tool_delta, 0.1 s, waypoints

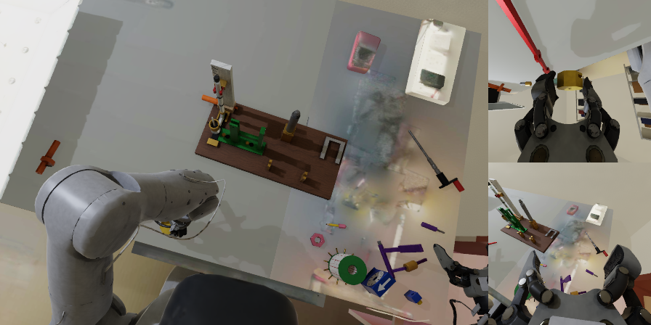R 465 711 -10, -12 26 96, 99 -2 13, 121. L -218 968 22, -44 86 -26, 51 -1 -86, 48. Camera 1031, 0 98 21, 100 0 0

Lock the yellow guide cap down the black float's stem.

L517476455518501529455
